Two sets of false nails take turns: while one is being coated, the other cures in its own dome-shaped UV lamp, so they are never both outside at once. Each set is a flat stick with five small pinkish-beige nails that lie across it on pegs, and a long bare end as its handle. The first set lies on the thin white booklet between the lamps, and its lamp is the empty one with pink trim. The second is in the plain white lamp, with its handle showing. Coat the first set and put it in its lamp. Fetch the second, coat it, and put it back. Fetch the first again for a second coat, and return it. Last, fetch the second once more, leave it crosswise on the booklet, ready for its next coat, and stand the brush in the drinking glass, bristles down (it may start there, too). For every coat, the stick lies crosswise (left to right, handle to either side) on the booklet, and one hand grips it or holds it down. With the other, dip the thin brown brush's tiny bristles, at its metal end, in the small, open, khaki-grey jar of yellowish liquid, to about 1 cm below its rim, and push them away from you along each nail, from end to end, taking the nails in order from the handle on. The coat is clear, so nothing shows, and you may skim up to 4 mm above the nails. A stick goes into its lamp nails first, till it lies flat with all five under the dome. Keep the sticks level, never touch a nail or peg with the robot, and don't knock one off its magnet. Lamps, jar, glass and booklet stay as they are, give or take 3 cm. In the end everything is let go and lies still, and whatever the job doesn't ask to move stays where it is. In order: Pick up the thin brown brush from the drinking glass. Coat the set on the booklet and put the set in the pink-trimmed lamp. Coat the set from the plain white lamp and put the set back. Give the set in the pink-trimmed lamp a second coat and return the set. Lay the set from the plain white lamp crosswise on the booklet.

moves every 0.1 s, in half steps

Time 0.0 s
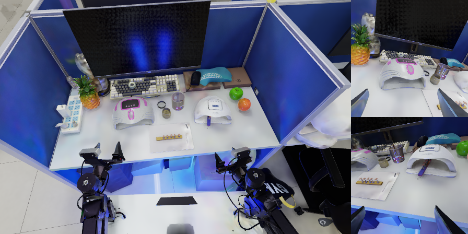C556 R554689338460521589591518537088 L428672337505497600596474495088

R494488511504500500460 L508500503500506504460
R490474522510502502460 L517500504501510508460
R474464542512500502460 L533504510499520513468
R461462556511498500474 L539510516496526517487
R469458544512498502487 L531506511497520514500
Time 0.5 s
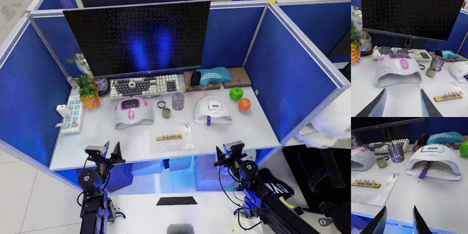C556 R549689345461523589592516536030 L433675339515502599597480485042

R468454547512498503500 L530502509500520515500
R461470556506496498500 L534508514498522516500
R456476560503496497500 L539508514496524517500
R454470559506496498500 L539504514499524518500
R452472560505494496500 L539506516499526518500
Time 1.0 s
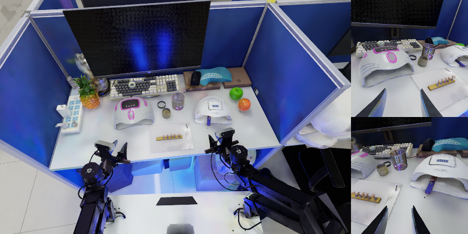C556 R541686357460524588592513538029 L439680342529510595595488472042

R454476561502496495500 L537508515498526516500
R452478560502496495500 L537506515498526516500
R452480560500494496500 L539508516496526517500
R455482557500494496500 L539510514496526517500
R455482557499494494500 L539512514496526517500
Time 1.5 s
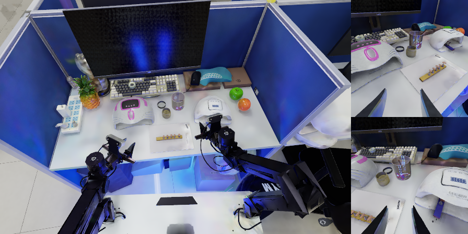C556 R530682373458527587591509541029 L448685346546523586588496453042

R453482557499494494500 L539514514494526516500
R453482557499494494500 L538516512494526516500
R453482557500494496500 L537518510494526516500
R453482557502494495500 L537520510494526516500
R451480558502494495500 L538518512494526516500
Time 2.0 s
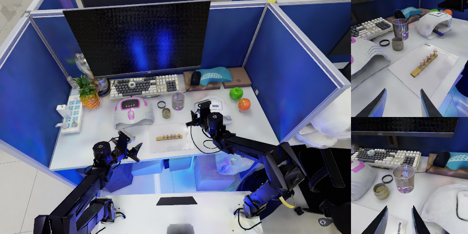C556 R520679388458530586590505543029 L456690349558535574578502438042

R467484534 L525510507498518510500
R469496535 L527510506497518508500
R465506550503496497500 L534512509494524511500
R459510557505494496500 L537514510493526514500
R469526550505494496500 L543522510490532517500
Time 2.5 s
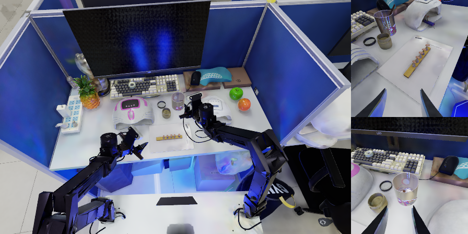C556 R512682400457531585589502545029 L463694353564545562567505426042

R478540544503494497500 L549528512488536518500
R489524524 L535518505492526512500
R493510514 L532518504492526512500
R494504511504500500500 L539522509489532516500
R497506508 L538528512486538519500
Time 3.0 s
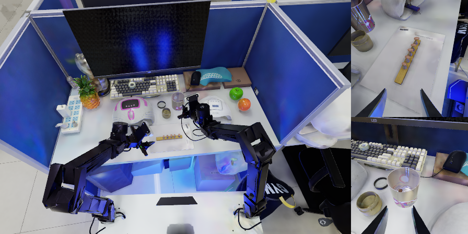C556 R510691405456533584589500546029 L471700357569559542549506413042

R498494505 L531530511486540519500
R497486503 L520530511486538519500
R497486503 L512528508488534518500
R496486502 L506522504490526513500
R496488502 L503516503491522510500
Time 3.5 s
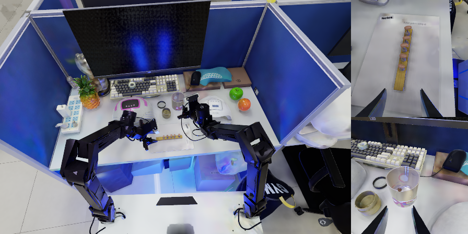C556 R511691405457533584589500546029 L474706362566572520526503404042

R496488502 L502512506493518509500
R496490502 L502510504494516507500
R498494501 L501510502494516507500
L500506500495512504500
L503504501496508502500
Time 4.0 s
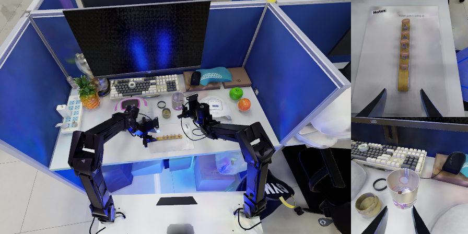C556 R510690405457532584589500546029 L474709364564576511516501401042

L504500505498506501500
L504500505498506501500
hold
L502500495
L502498495
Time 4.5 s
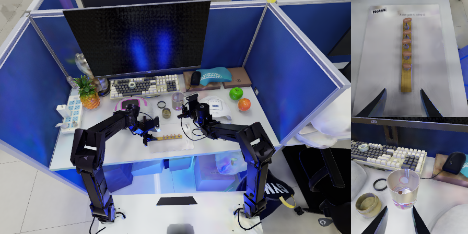C556 R510690405456532584589500546029 L474709366563577510514501401042

L502498495
L502498495
L502498495
L503498497
L504496498
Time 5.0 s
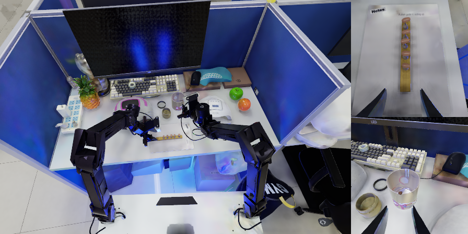C556 R510689405456532584589500546029 L474709365563577509514500401042

L504498498
hold
hold
R496504511 L503506503
R493508518498504501500 L504514505502498499500
R487518530 L507526506
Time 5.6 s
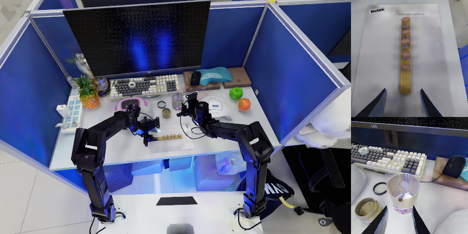C556 R509688408457530585589500546029 L475711366564577509513501401042

R485526530495506498500 L506530504
R489524524495504498500 L505528502
R491520519 L502522499500500500500
R490516517498500501500 L499520498
R494516511 L499514498498500501500
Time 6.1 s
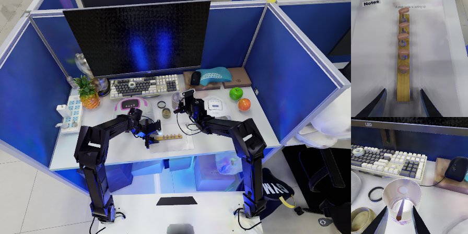C556 R506690413458531586590499544029 L476716365564577509513500401042

R498514505 L498506501
R499510503
R501510502
R500510500
R500512500497500499472 L498500501500500500460
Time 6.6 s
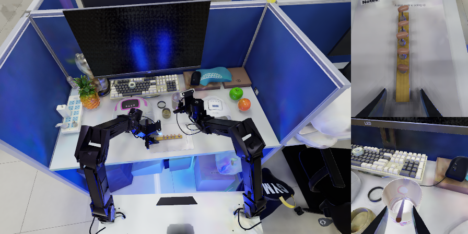C556 R506691413458531586590499544029 L476717365564577508513500401042

R500510500498500501471 L500500500500500500460
R500506500498500501486 L500500500500500500473
R500504500498500501495 L500500500500500500483
R500504500499500498495 L500500500500500500483
R502504499499500498495 L500500500500500500483
R504498498
R505494496
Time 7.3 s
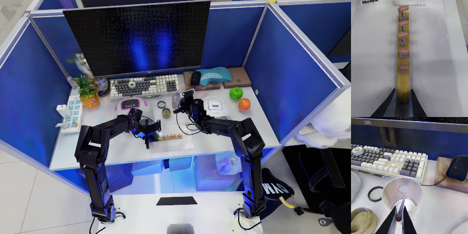C556 R505691414458531585590500544006 L476717365564577508513500401017

R505488496
R505482496
R503478497
R502482499
R502484499
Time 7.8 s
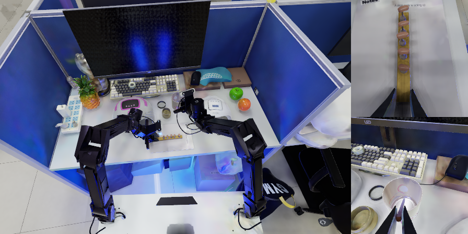C556 R506690413458533585590500544006 L476717365564577508513500401017

R502486499
R500486500
R500486500
R500486500
R500490500
R500494500
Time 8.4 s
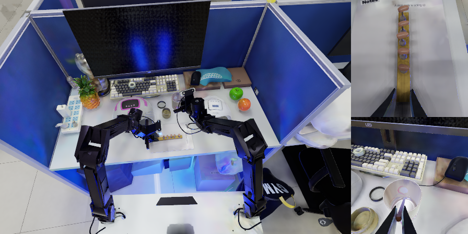C556 R506689413458532585590500544006 L476717365564577508513500401017

hold
hold
hold
hold
R505496496492502497495
R508492492486506493495
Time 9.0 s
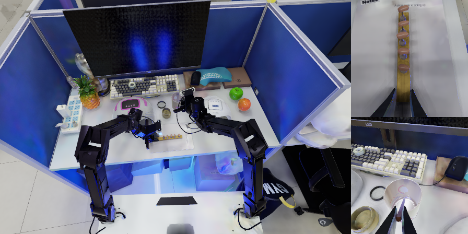C556 R506688412459534585590500544006 L476717365564577508513500401017

R509466485478508490495
R510444478474510490495
R510426474477508492495
R513424470482506495495
R507428466488502497495
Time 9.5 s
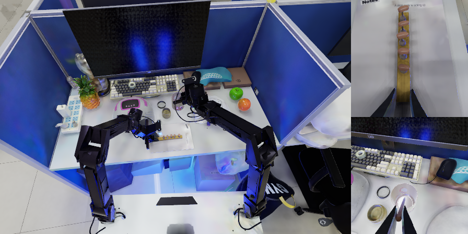C556 R507671409465546582592500539006 L476717365564577508513500401017

R500424465494498501495
R473448462500492511495
R448476461505486517495
R454500474504488514495
R469522474507484521495
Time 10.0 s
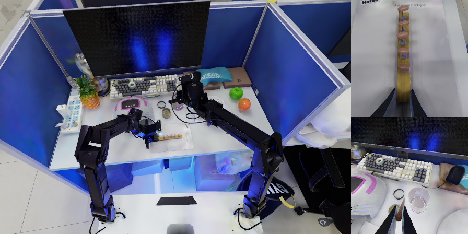C556 R501660400456542580589506546006 L476717365564577508513500401017

R483538470512478528495
R484546474510478524495
R487536484508484518495
R492526491506490513495
R495526493504494509495
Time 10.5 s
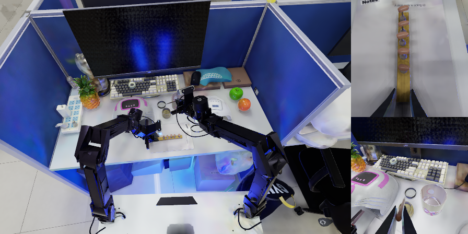C556 R498670394442530575581514557006 L476717365564577508513500401017

R498530494501496508495
R498532496
R499526498496498502495
R500524500
R499526498
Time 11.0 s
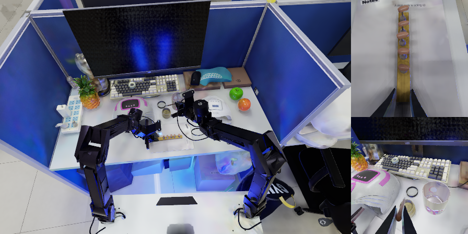C556 R498674393440528575580516558006 L476717365564577508513500401017

R499530498
R499526498
R500520500
R500514500
R498512501
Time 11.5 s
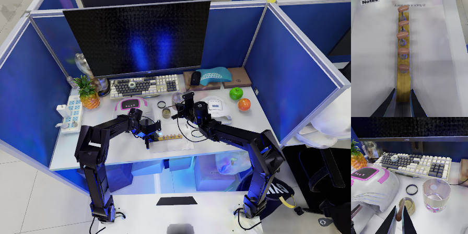C556 R498676393440529575580516558006 L476717365564577508513500401017

R498512501
R500512500
R500512500
R500508500
R500506500
hold
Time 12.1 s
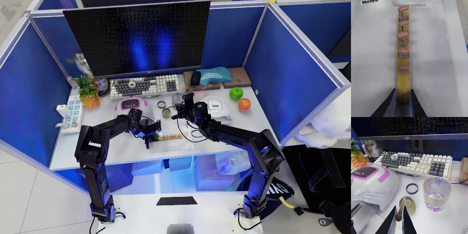C556 R498677393440529574580517558006 L476717365564577508513500401017

hold
hold
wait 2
R500504500 L499500503
R498508501 L500502504
R500520500 L501504502
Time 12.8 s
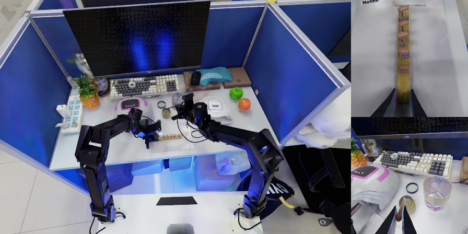C556 R498678393440529574580517558006 L476717365564577508513500401017

R500528500 L499506498
R500528500 L499504498
R500522500 L499504498
R500510500 L497504499
L497506499
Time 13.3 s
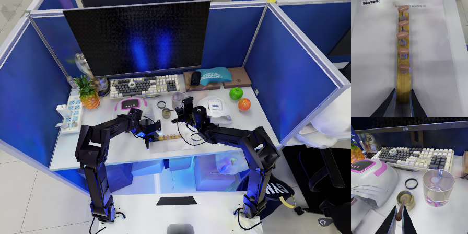C556 R498685393440530574580517558006 L476717366564576508513500401017

R503488501499500498495 L497504499
R505480502497502497495 L497504499
R504464483 L497504499
R503450466503502501495 L497504499
R499466442 L497504499
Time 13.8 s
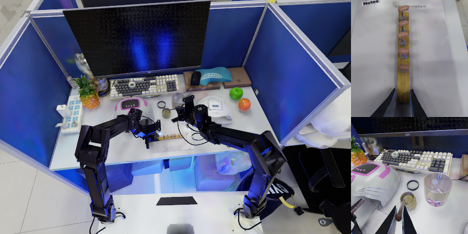C556 R499678389440530574580517558006 L476717366565576508513500401017

R500488428500504500495 L497504499
R501494426 L497504499
R501492428 L497504499
R502494429 L497504499
R501498428 L497504499
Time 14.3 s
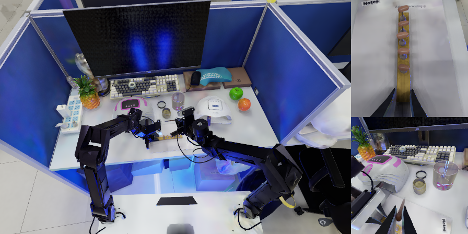C556 R498678370441531574580517557006 L476717366565576508513500401017

R502494454 L497504499
R502494454 L497504499
R503498440 L497504499
R501498432 L497504499
R502496460 L497504499
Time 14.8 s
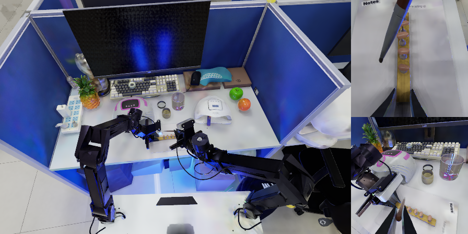C556 R498678356440530574580517558006 L476717366565576508513500401017

R504502470 L497504499
R504508468501502502495 L497504499
R503506466 L498504501
R502500473 L497504499
R502496484 L497504499
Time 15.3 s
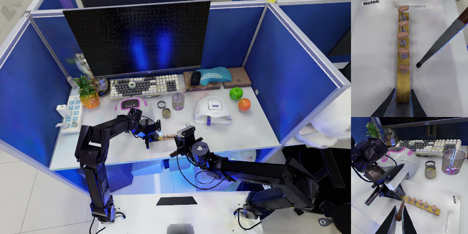C556 R498680349440530574580517558006 L476717366565576508513500401017

R500502489500500500495 L498504501
R498506490 L498504501
R495508489500496500495 L497504499
R498504494 L497504499
R501506502 L497504499
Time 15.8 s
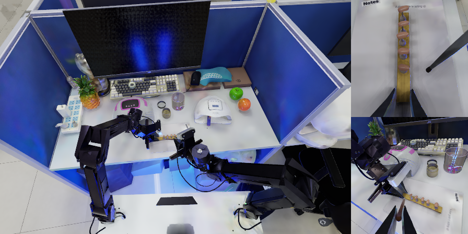C556 R498681347439529573579518559006 L476717366565576509513500401017

R502506510501502497495 L498504501
R501508513 L498504501
R499504509 L497504499
R500496504 L497504499
R499494503 L497504499
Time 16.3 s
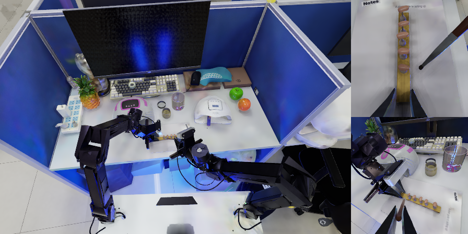C556 R498682348440530574580517558006 L476717366565576509513500401017

R499496503 L498504501
R499496503 L497504499
R499496503 L497504499
L497504499
L498504501
L498504501
L497504499
L497504499
L498504501
L498504501
R499506503 L497504499
R496510506500498500495 L497504499
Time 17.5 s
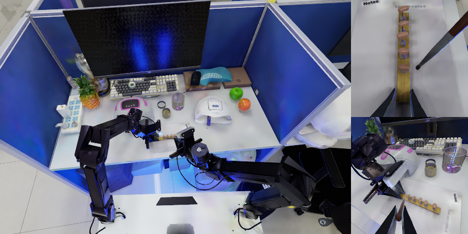C556 R498683349440530574580517558006 L476717366565576509513500401017

R498508510 L498504501
R498504512 L498504501
R499500513
R497498514 L497504499
R497500514 L497504499
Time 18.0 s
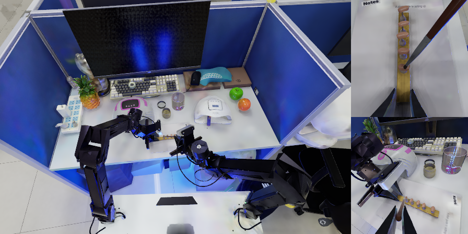C556 R498684352440530574580517558006 L476717366565576509513500401017

R499502513 L498504501
R501506513 L498504501
R501506513499498498495 L497504499
R502494510499500498495 L497504499
R504484505497504499495 L498504501
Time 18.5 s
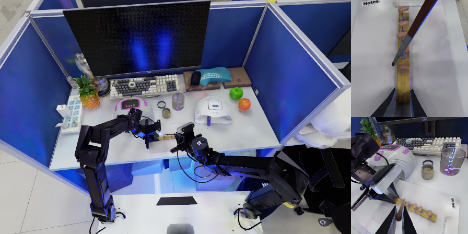C556 R498684356440531574580516558006 L476717366565576509513500401017

R513486490 L497504499
R522488475 L497504499
R525496467501500502495 L498504501
R523498468 L498504501
R511506480501498502495 L497504499
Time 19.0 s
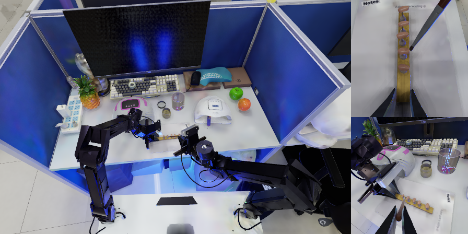C556 R502681351440530574580516558006 L476717366565576509513500401017

R501514491 L497504499
R498516501 L498504501
R499508509 L497504499
R500502515 L497504499
R498502516
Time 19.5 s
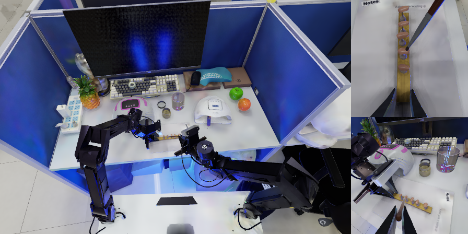C556 R503684353440530574580516558006 L476717366565576509513500401017

R497500514 L497504499
R497502514 L498504501
R499506513500496500495 L498504501
R499510513499496498495 L497504499
R501496508499500498495 L497504499
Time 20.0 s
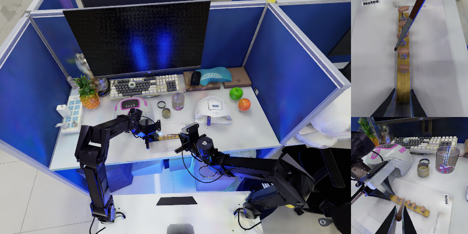C556 R503685356440531574580516558006 L476717366565576509513500401017

R502480506 L497504499
R516480491498502501495 L497504499
R527488477 L497504499
R532498469500502500495 L497504499
R530502468500500500495 L497504499
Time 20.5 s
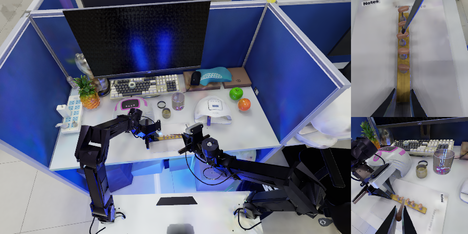C556 R507681353440530574580516558006 L476717366565576509513500401017

R515510478 L497504499
R502518490500496500495 L498504501
R496516502 L497504499
R496508511 L497504499
R496502515 L497504499
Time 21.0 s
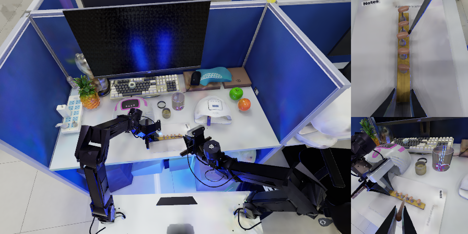C556 R508684353440530574580516558006 L476717366565576509513500401017

R494498516 L498504501
R494498516
R496500515 L497504499
R495504513498500501495 L497504499
R495508513497500499495 L497504499
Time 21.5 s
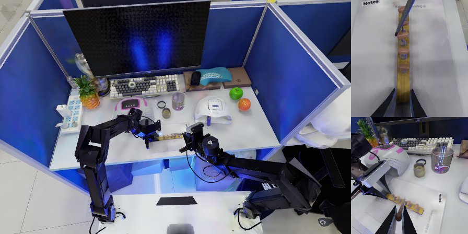C556 R507684357440530574580516558006 L476717366565576509513500401017

R499496509 L498504501
R504484505498502501495 L498504501
R514484487 L497504499
R526490474 L497504499
R529496466 L498504501
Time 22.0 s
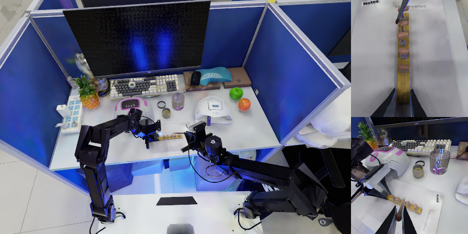C556 R510681355440530574580517558006 L476717366565576509513500401017

R526500465500500500495 L498504501
R514510477
R502520488500496500495 L497504499
R496514502 L497504499
R496506511
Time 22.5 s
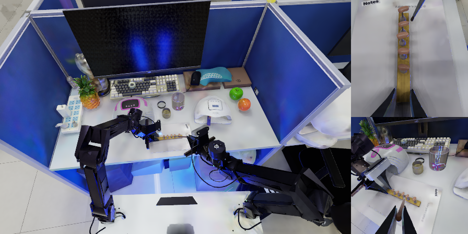C556 R513683352440530574579516558006 L476717366565576509513500401017

R497502514 L497504499
R496500515 L497504499
R496500515 L498504501
R496502515 L497504499
R496506515500500500495 L497504499
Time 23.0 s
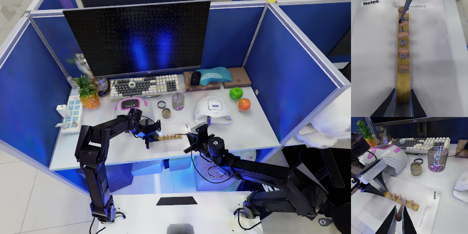C556 R512684356440530574580516558006 L476717366565576509513500401017

R497510514497500499495 L497504499
R499496507 L497504499
R498480501 L497504499
R513482486 L497504499
R528490473 L497504499
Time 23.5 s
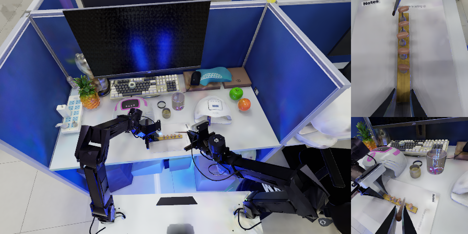C556 R513681357440530574580517558006 L476717366565576509513500401017

R536498467 L498504501
R534500468500498500495 L498504501
R520510481 L497504499
R506522493
R497516503 L498504501
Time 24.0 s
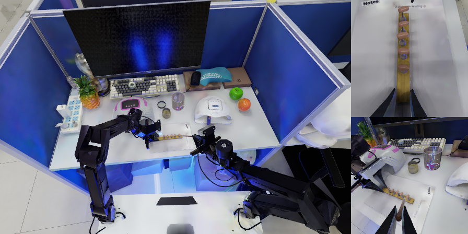C556 R519682352440530574580517558006 L476717366565576509513500401017

R496508511 L497504499
R497502514 L497504499
R496498517 L497504499
R496500515 L498504501
R495502513 L498504501
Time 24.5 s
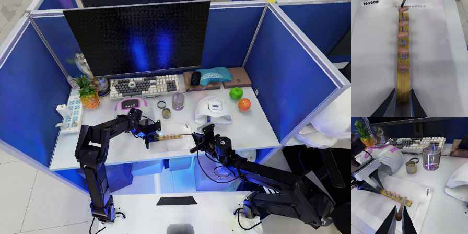C556 R519684356440530574580517558006 L476717366565576509513500401017

R497500508 L497504499
R498500510 L497504499
R498504512 L497504499
R498504512500500500495 L498504501
R498500505
